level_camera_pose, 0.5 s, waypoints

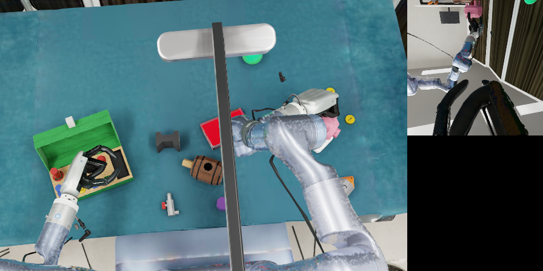R 301 1228 504, 22 97 -13, 56 -2 83, 60, tips -12 87 128, -24 136 147, -25 78 85, -39 80 71, -56 81 63. L -205 1156 365, 94 -18 29, -29 0 96, 21, tips 30 94 118, 54 116 139, 40 78 77, 54 79 64, 69 81 54. Camera 1331, 0 94 35, 100 0 0
R575807376522597487556498583060t500500500i500500500m500500500r500500500l500500500 L449789341594482529471500596021t500500500i500500500m500500500r500500500l500500500

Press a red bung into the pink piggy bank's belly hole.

R575812376523597487556498583014 L449789341594482529471500596028t500500499i500499500
